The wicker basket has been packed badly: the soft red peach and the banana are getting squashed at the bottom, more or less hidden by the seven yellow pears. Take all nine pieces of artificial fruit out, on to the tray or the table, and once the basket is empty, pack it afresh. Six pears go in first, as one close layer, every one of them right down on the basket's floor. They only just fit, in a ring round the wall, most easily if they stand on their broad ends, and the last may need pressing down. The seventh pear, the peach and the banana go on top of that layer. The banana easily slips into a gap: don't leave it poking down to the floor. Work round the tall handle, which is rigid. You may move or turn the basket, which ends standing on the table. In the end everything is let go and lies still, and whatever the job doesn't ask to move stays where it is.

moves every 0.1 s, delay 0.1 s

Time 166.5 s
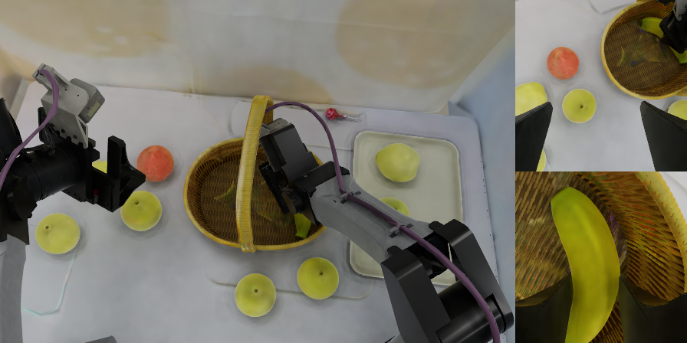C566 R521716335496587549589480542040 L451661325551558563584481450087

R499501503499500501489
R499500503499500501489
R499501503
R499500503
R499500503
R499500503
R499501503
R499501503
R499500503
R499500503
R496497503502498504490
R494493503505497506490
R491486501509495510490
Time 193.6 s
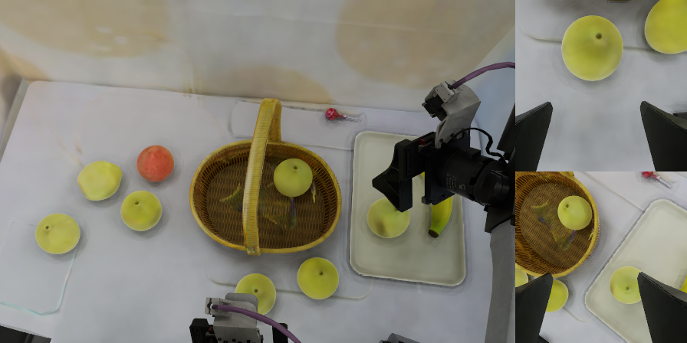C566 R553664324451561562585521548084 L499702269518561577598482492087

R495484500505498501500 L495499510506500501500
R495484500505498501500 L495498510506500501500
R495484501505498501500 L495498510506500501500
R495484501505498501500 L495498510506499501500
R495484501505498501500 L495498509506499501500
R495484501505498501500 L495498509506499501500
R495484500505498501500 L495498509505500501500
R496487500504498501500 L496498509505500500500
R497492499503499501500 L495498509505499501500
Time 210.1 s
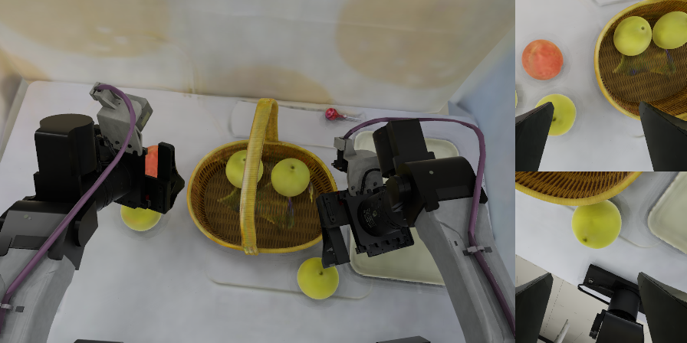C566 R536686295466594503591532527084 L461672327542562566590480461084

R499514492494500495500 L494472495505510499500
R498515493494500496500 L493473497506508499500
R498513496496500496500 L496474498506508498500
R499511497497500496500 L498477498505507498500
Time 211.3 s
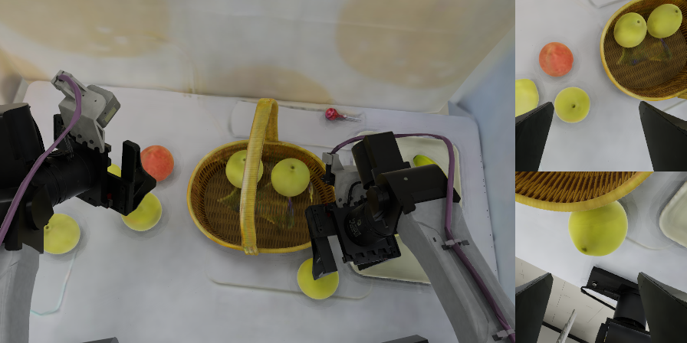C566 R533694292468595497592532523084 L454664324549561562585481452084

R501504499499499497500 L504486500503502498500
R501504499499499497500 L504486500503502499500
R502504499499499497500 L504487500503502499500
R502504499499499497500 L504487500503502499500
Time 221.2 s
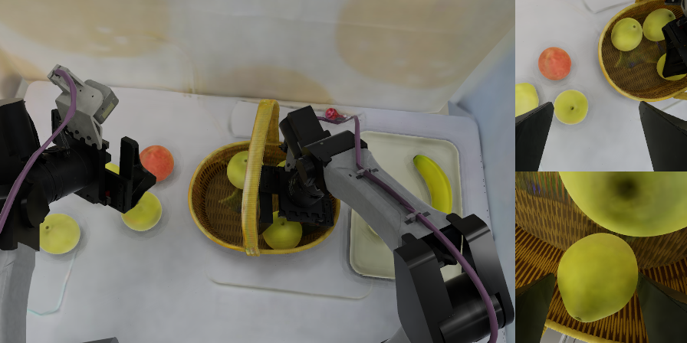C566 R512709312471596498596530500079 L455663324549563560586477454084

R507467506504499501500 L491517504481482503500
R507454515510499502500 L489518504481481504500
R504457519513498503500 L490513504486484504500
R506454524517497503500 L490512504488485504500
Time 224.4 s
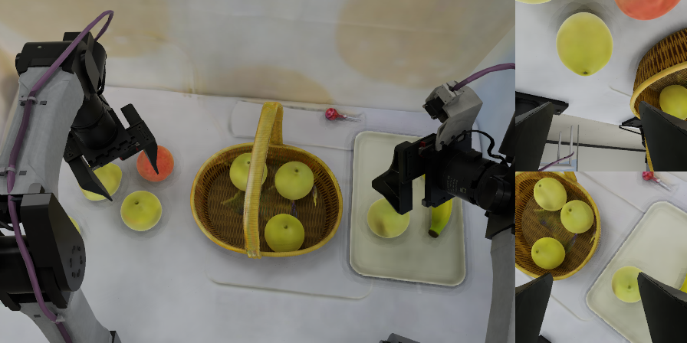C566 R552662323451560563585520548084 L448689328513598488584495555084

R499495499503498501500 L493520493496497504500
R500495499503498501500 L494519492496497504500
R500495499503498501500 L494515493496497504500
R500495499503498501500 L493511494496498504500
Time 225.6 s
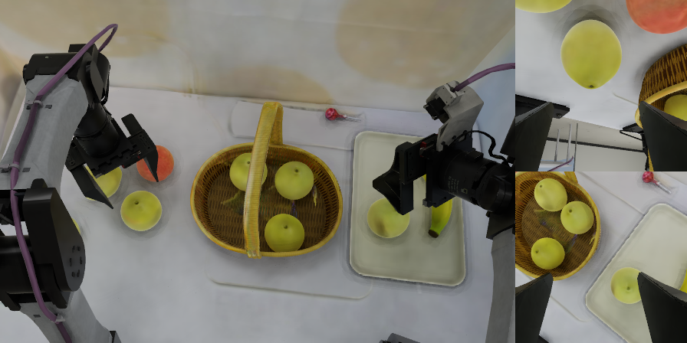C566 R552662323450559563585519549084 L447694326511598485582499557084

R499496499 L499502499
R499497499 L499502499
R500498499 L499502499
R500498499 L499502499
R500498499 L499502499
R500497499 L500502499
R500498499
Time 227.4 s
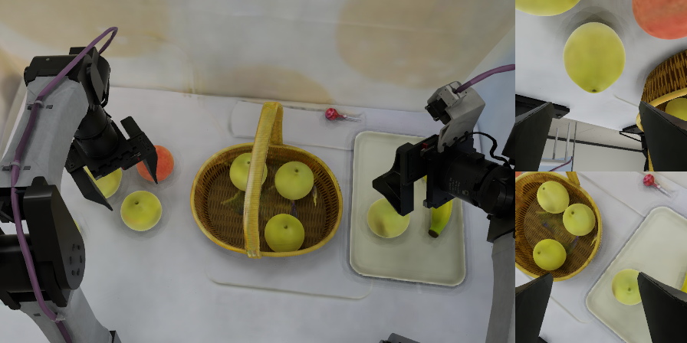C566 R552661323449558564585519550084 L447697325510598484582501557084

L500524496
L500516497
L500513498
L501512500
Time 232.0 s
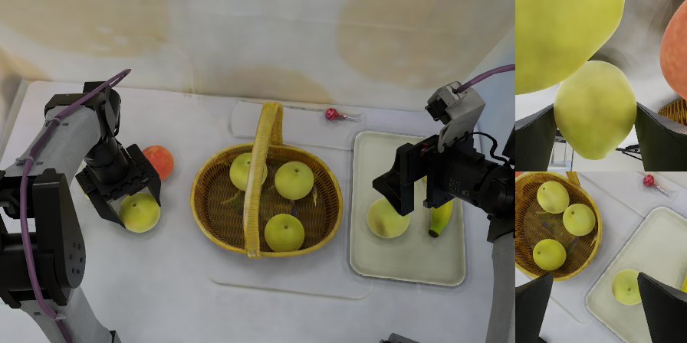C566 R552661323449558564584519550084 L447712322510598484582501557070

L522459493502502502490
L529444491
L536438495504498500490
L542439497504496499490
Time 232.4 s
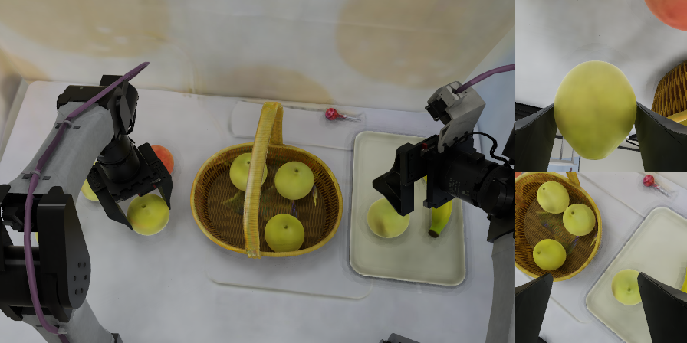C566 R552661323449558564584519550084 L456699318507598483585503553070

L544453498502495498490
L544466499501493498490
L540475499500492497490
L542485502499492496490
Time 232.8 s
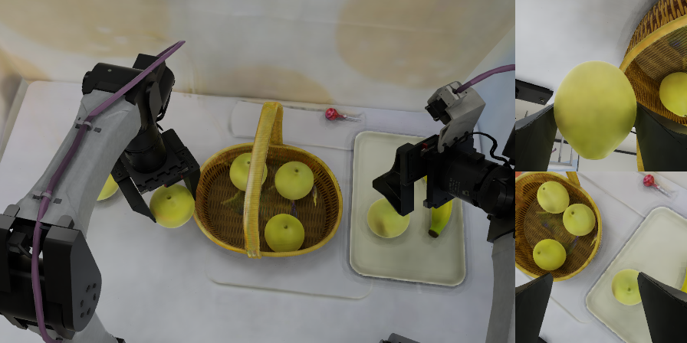C566 R552661323449558564584519550084 L470687317507599486584502554070

L544493505498492496490
L547500506496492496490
L545507506495493496490
L540510507495493496490
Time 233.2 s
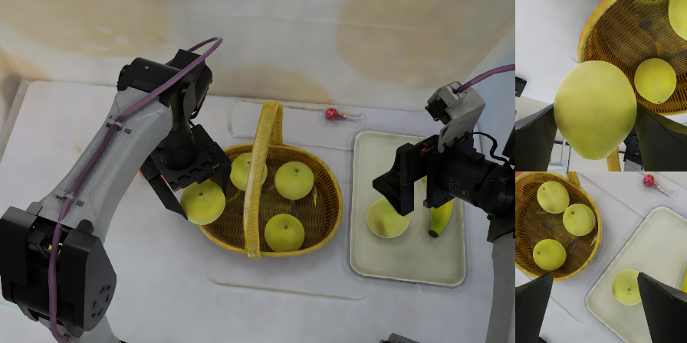C566 R552661323449558564584519550084 L482687318509598485582501557070

L534509508497494496490
L524505506497494497490
L519506505497495497490
L516508505498496498490
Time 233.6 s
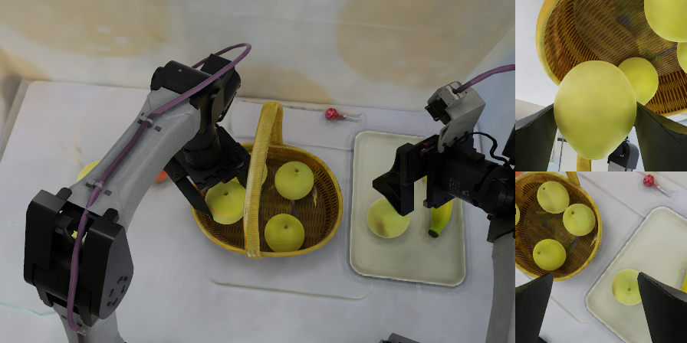C566 R552661323449558564584519550084 L490691320512598486580499560070

L515510503497497498490
L512509500496498498490
L508509498496498499490
L505511497495499499490
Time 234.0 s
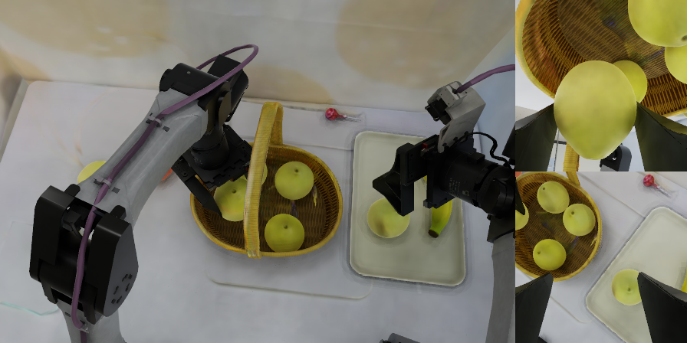C566 R552661323449558564584519550084 L492692322513598488579497561070

L504513494495499500490
L503515493494499500490
L502514493494499500490
L502511494495499500490
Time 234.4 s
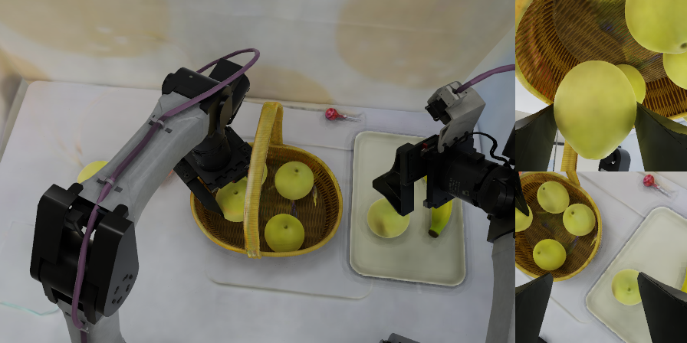C566 R552661323449558564584519550084 L493695321514598488579497561070

L502508494495499500490
L502506494495499500490
L503505495495499500490
L503505495495499500490
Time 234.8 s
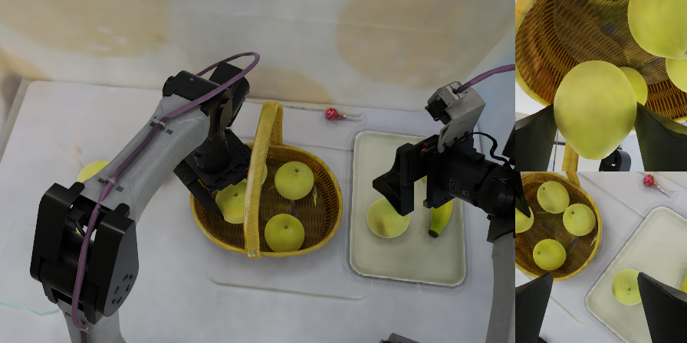C566 R552661323449558564584519550084 L493696321514598487579497561070

L503504495495499500490
L503504495495499500490
L503504495495499499490
L502504496495499499490
L502504495495499500490
L502505495495499500490
L502505496495499500490
L502505496495499500490
L502505495495499500490
L502504496495499500490
L502505496495499500490
L502505496495499500490
L502505496495499500490
L502505496495499500490
L502504495495499500490
L502503496496499500490
L502501498
L502500498
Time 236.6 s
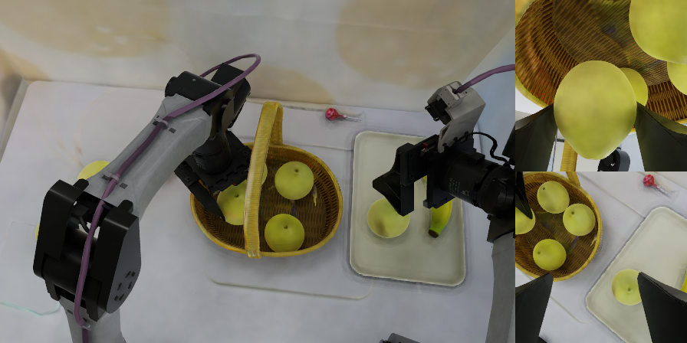C566 R552661323449558564584519550084 L493697321514598485579498562070

L502500498
L502500498
L501506495
L500512491
L499517489
L499516490
L499513493
L500510494
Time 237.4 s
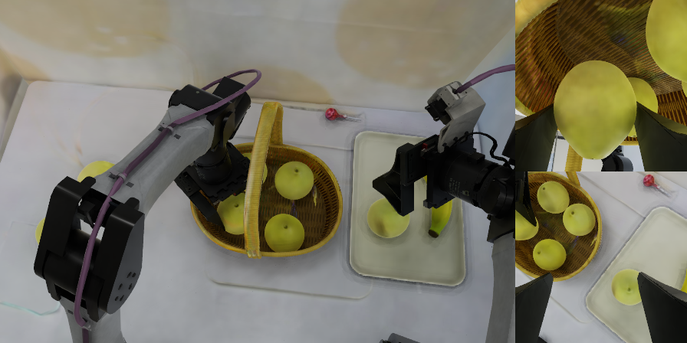C566 R552661323449558564584519550084 L493704318513598483579501562070

L500504496
L500502496
L500502496
L500502496
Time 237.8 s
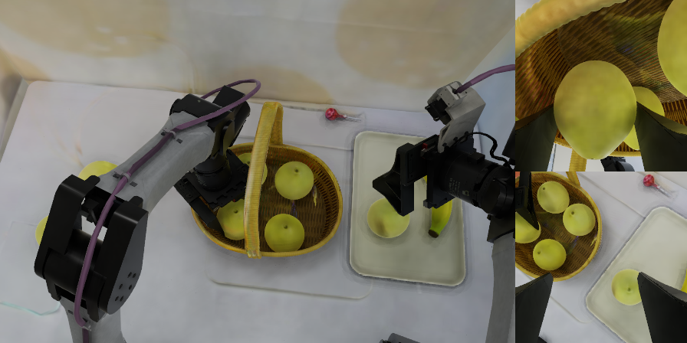C566 R552661323449558564584519550084 L492708317512598482579501562070

L500501496
L500501496
L500500496
L499498496
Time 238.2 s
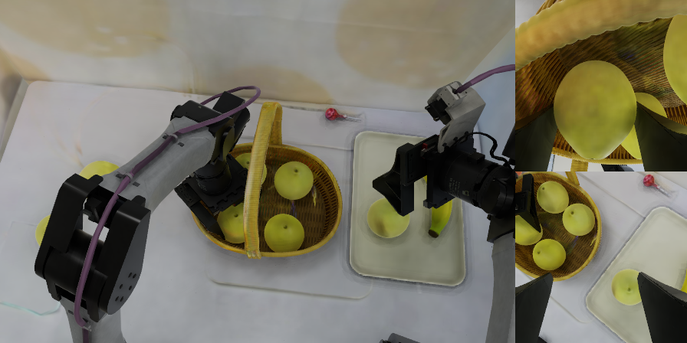C566 R552661323449558564584519550084 L492710316513598482579501562070

L499496498
L499496498
L499495498
L499495498
L499495498
L499495498
L499496498
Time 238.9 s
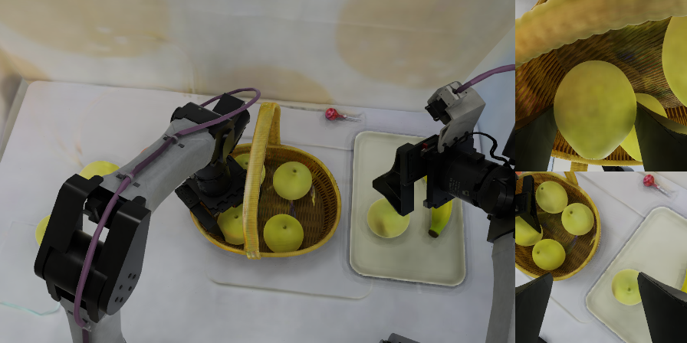C566 R552661323449558564584519550084 L492710315513598482578501562070

L499496499
L499496500
L500496500
L500496500
L500496501
L500496501
L500496501
L500496501
L500496501
L500496501
L500496501
L500497501
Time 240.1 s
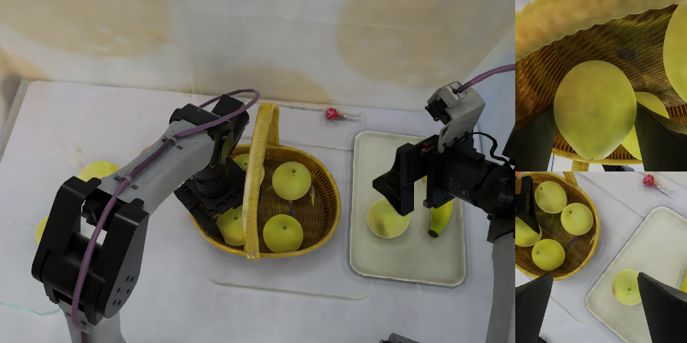C566 R552661323449558564584519550084 L492710315513598483578500562070

hold
hold
hold
R501501501498503501500 L499500500500500500514
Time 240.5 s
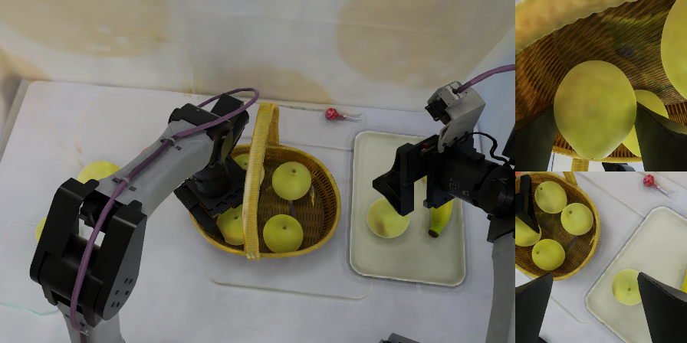C566 R552661323449558564584519550084 L492709315514598483578500562070

R502503501496507502500 L499500500500500500510
R503505501492513503500 L498489502501501500507
R504507501489518504500 L495479504
R505509501487520504500 L491467508506505499500
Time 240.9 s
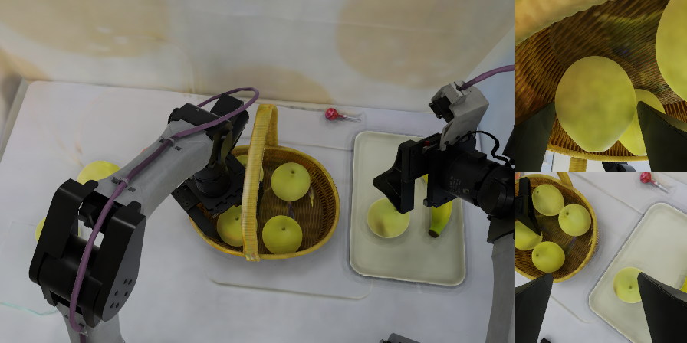C566 R553661323455561566589524539084 L492706314513597482579501562080

R504511501487521504500 L489458514511508498500
R503510501489518504500 L488463516511508497500
R504510501488519504500 L483465517515511498500
R504512501487521504500 L477467515517515499500
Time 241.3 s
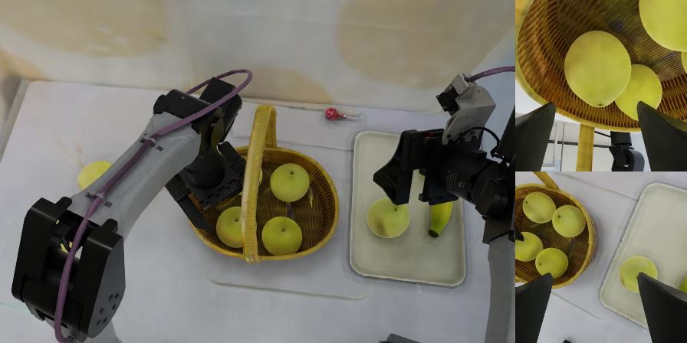C566 R554663323463565566593530523084 L489696316516598490582492556080

R504513501486523505500 L474467514520518500500
R505514501485525505500 L472467514522519500500
R506514502485526505500 L472472511522519500505
R507515502484526505500 L471476510522519501505
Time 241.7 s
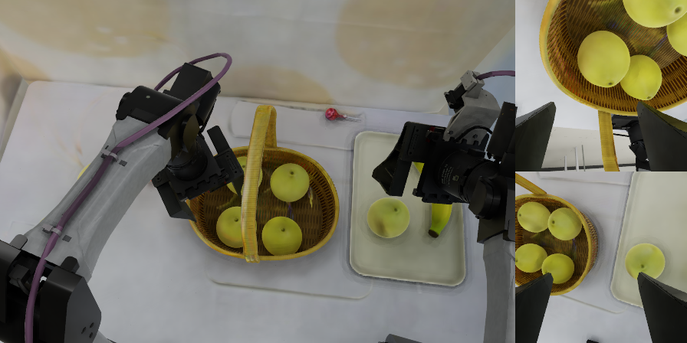C566 R555666323475573563593536495084 L481683319520597512590477537083

R508514502484526505500 L471482507520519502505
R508512503485526505500 L472484506520519503500
R508508504487526504500 L472486505520518502500
R507504505489525504500 L473486503520518502500
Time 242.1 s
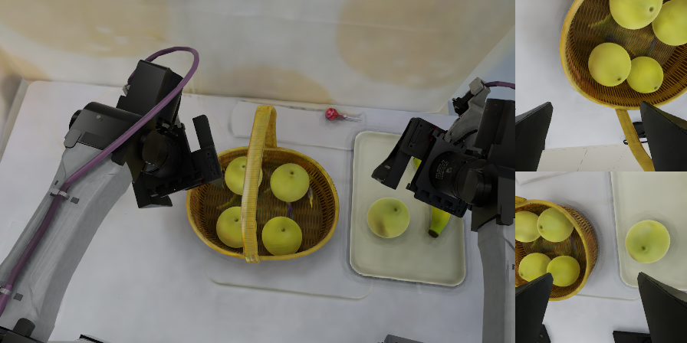C566 R557671321483582554586539467084 L473676321524592532594470516086

R507503505489525503500 L475486502520518502500
R508504506489525503500 L478486502520519501500
R508505506488525503500 L479487502519520500500
R508506506488525503500 L480487501519520500500
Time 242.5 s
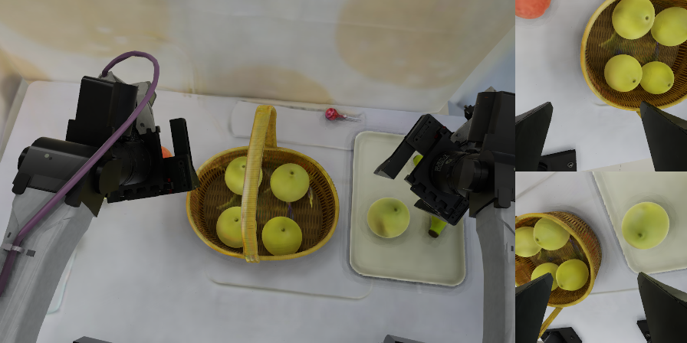C566 R558674321490589544573536443084 L464670321529582549595469495086

R507506506489525503500 L483488501519521500500
R507505505489525503500 L485487500519522501500
R507505505489525502500 L487487499519522501500
R508506506489525502500 L488487499520522501500
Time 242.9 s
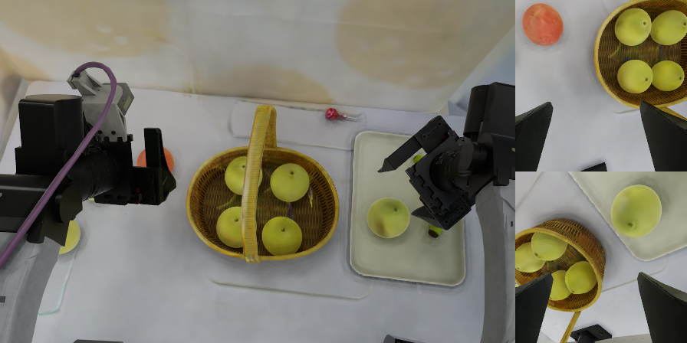C566 R559677320494594532556530422084 L457665321538571560593473474086

R509507506489525502500 L491489498518521500500
R509507505489525502500 L494490498516520500500
R509507505489525502500 L498492500512517500500
R510507505490525501500 L499494501510514500500
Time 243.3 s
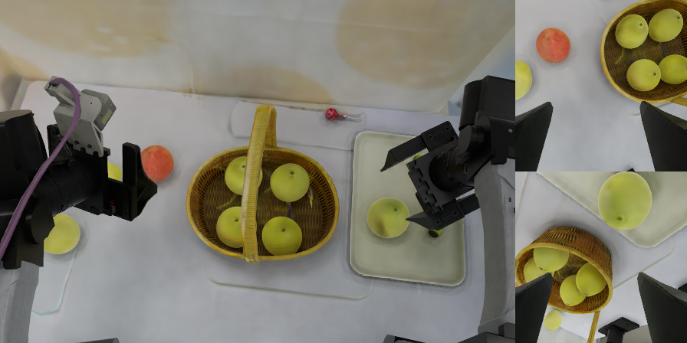C566 R559680320495598521538521410084 L454662320545562564588478458086

R512508505490526501500 L501497502507510500500
R512509504489526501500 L502499502504507499500
R512510504489526501500 L502500502502505499500
R511511504490525501500 L501501503501504499500
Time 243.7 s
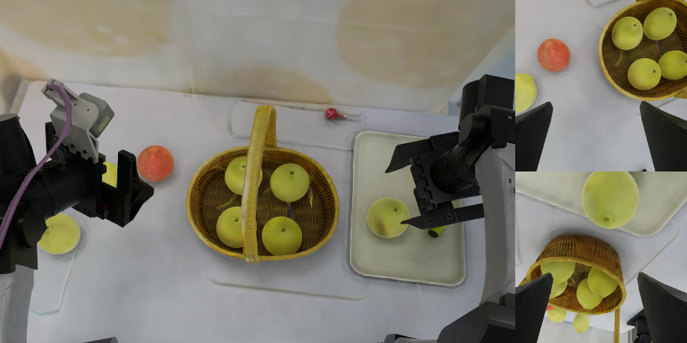C566 R561684319493599508512508401084 L454661319550559564585481451086

R511510504491522500500 L500501503
R510510504492519500500 L500501503
R508512504494514499500 L500502503
R507513504496510498500 L500502503
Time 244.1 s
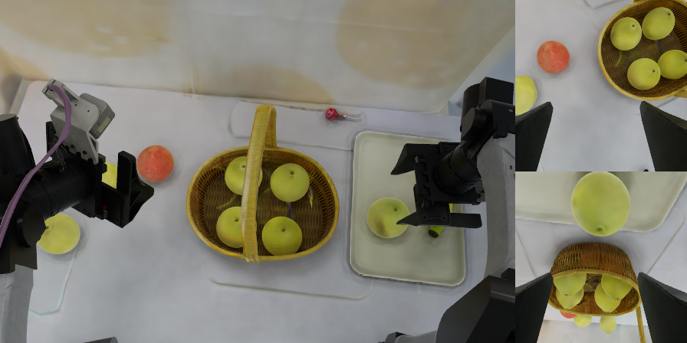C566 R562687320492600502497502400084 L454661319550559564585482450086

R505513501496507498500 L500502503
R505515500496505498500 L500502503
R504518498496504498500 L500502503
R504519498496503498500 L500502503
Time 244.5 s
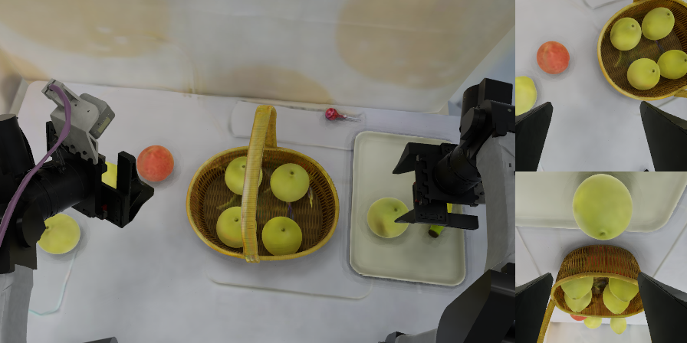C566 R562688320492600503492502400084 L454661319551558564584481450086

R504518497496502498500 L500502503
R504517497496502498500 L500501502
R503514497496501498500
R503512497496501498500
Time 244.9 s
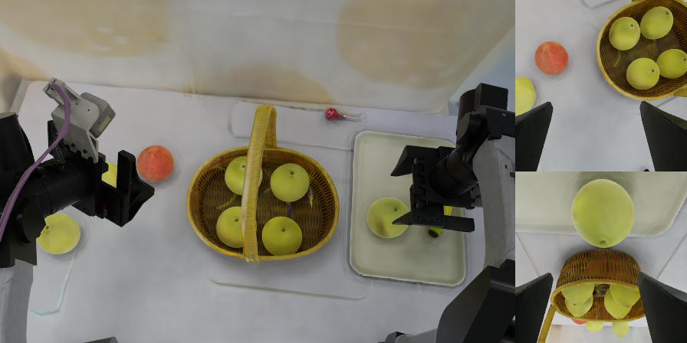C566 R562691320492600502491501400084 L454661320552558563584481449086

R504510497496501498500
R504510497496501498500
R504510497496501498500
R504510497496501498500
R504510497496501498500
R504508498497501498500
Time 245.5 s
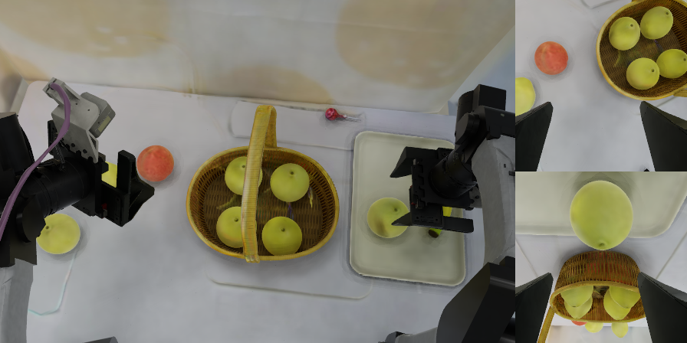C566 R562692320491600500491499400084 L454661320552559562584480449086

R503504499
R502502499
R502501500
hold
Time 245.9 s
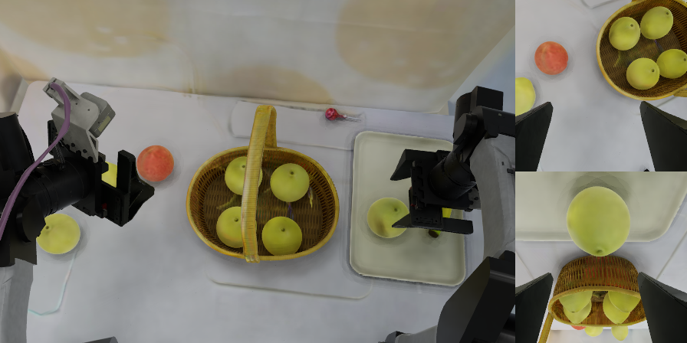C566 R563693320493600500491499400084 L454661320552558563584480449086

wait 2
R503510500
R504518499
R503527496
R502528496
R501521496
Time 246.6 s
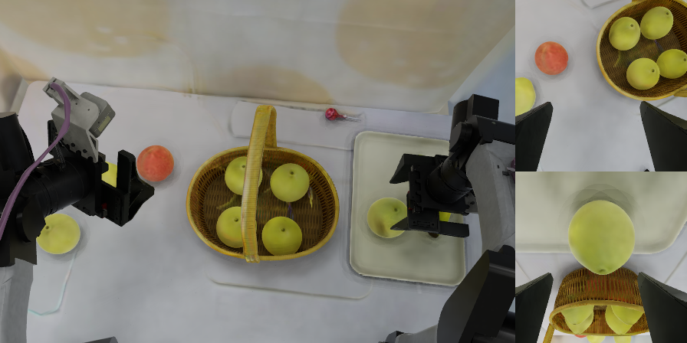C566 R564701320493600500490499401084 L454661320552558563584480449086

R500517496
R500514498
R500514498
R499512498
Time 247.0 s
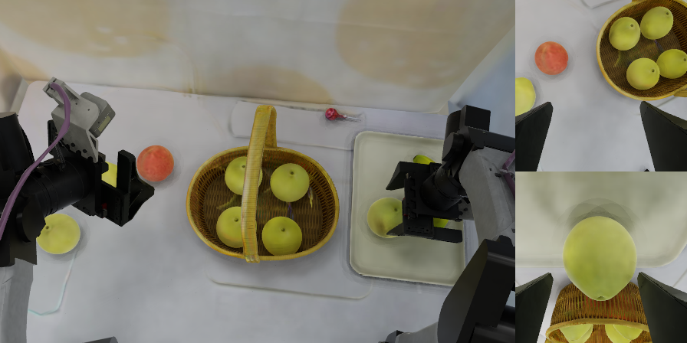C566 R564707320493600500490499401084 L454661320552558563584480449086

R499509498
R499508498
R499509498
R499510498
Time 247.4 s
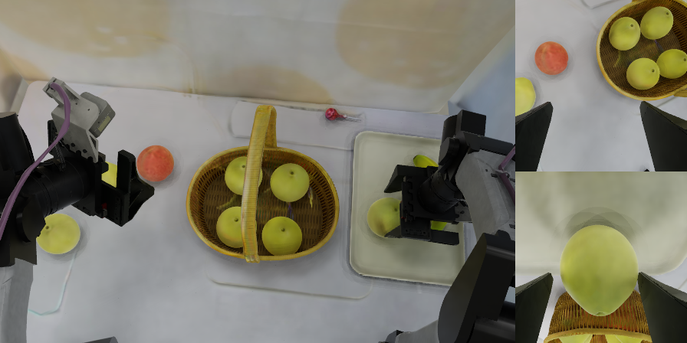C566 R564709320493600500490499401084 L454661320552558563584480449086

R499509498
R499506499
R499503499
R499501499500499500494
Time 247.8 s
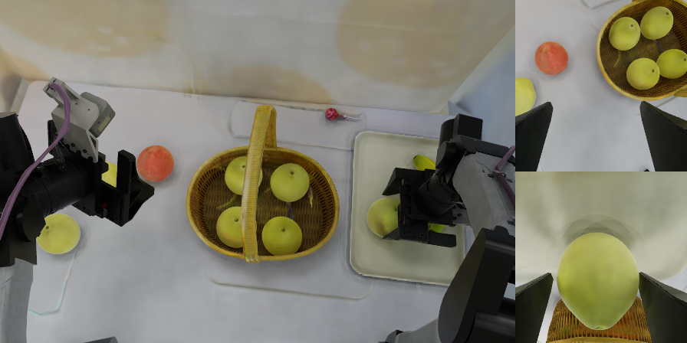C566 R564711319493600499490499401084 L454661320552558563584480449086

R499501499500499500494
hold
hold
hold
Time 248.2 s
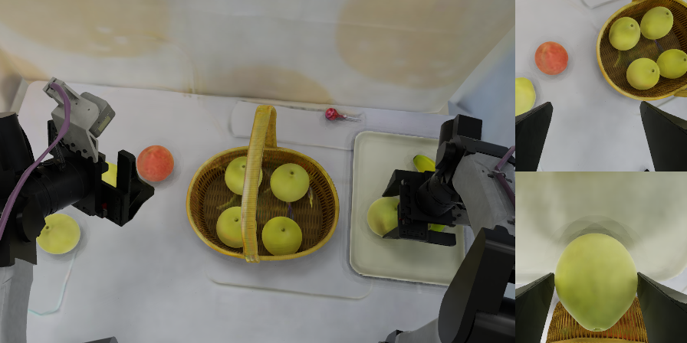C566 R564711319493600499490498401079 L454661320552558563584480449086

hold
R499500500500499500476
R499500500500499500476
R499500500500499500482
R499500500500499500483
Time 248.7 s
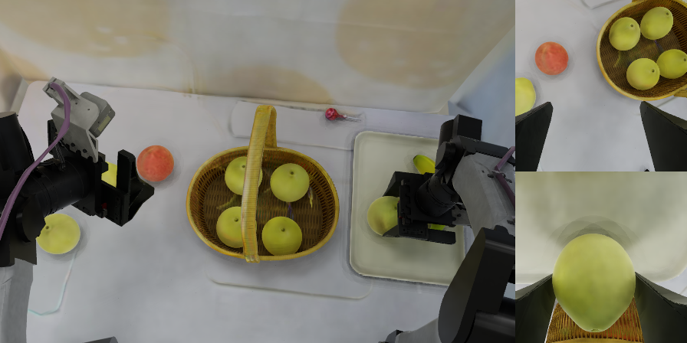C566 R564711319493600499490498401072 L454661320552558563584481449086

R499500500500499500484
R500499500500500500484
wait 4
R498489500
R497478500
R491460504501499498490
R486443514505499496490
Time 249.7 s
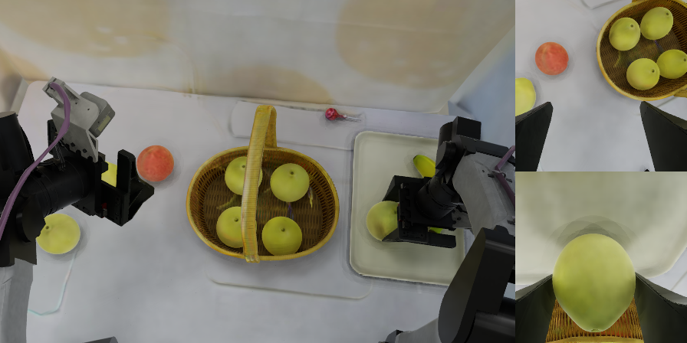C566 R562706316492599492491491401071 L454661320552558563584481449086

R474437520507498494490
R466440520506499494490
R462453518505501494490
R463463516504503494490
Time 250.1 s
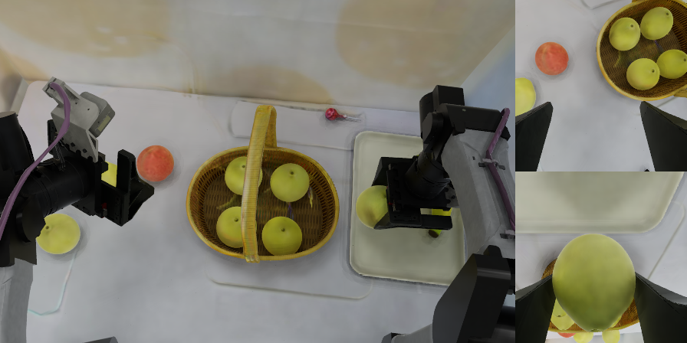C566 R551692319497600493497492400071 L454661320552558563584481449086

R468471514503504495490
R466481513502504494490
R463490512501504494490
R472495509501505495490
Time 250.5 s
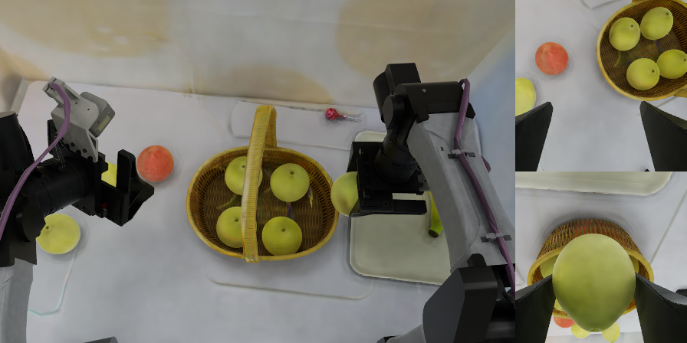C566 R539686321503600492498492400071 L454661320552558563584481449086

R476503507502505496490
R479508505502505496490
R477512503500503496490
R484517502500503496490
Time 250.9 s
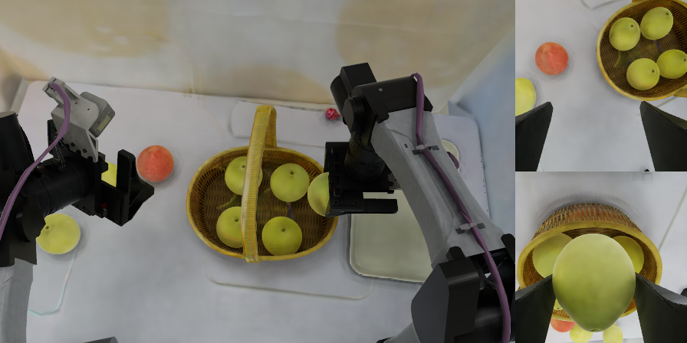C566 R531688321506599492497492400071 L454661320552558563584481449086

R491518500499503497490
R495516499499503497490
R496514499
R496511499
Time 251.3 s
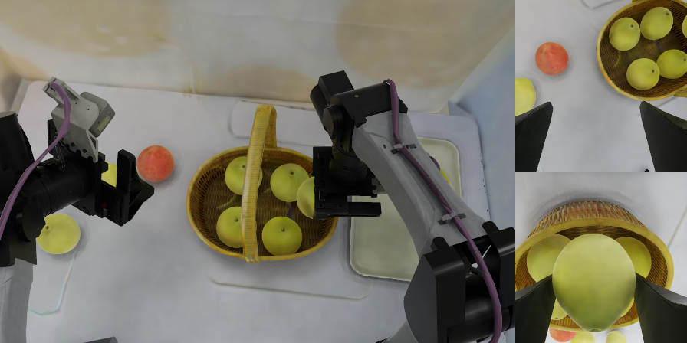C566 R529694322509599491495492400071 L454661320552558563584481449086

R497509498
R498509499
R498510499
R498511499
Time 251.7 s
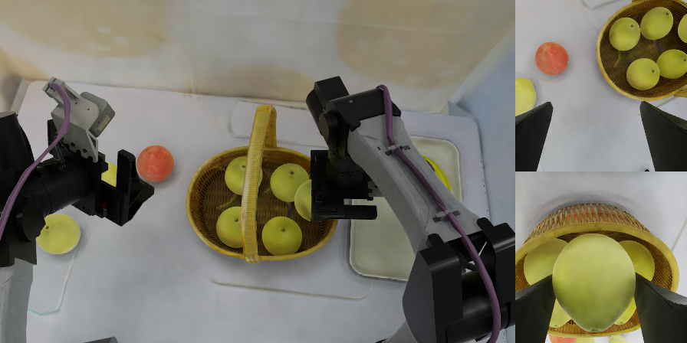C566 R528696321509599491494492401071 L454661320552558563584481449086

R498508499
R499506498
R499504498
R499503499
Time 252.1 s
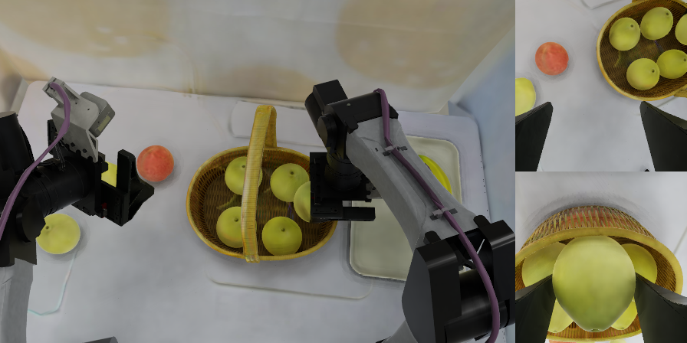C566 R528698321509599491494492401071 L454661320552558563584481449086

R499502499
R499502499
R499502499
R499502499
R499502499
R499502499
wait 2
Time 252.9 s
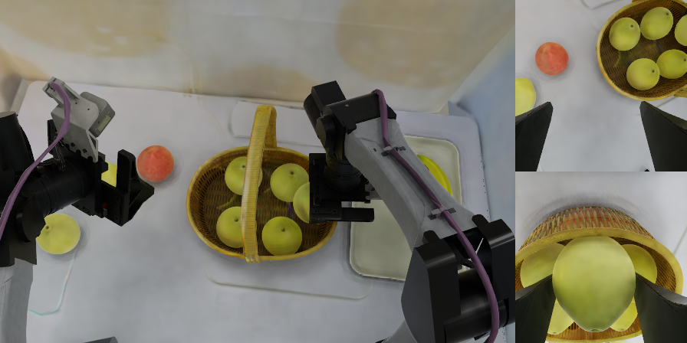C566 R528698321509599491494491401071 L454661320552558563584481449086

hold
hold
R501505499
R502509499
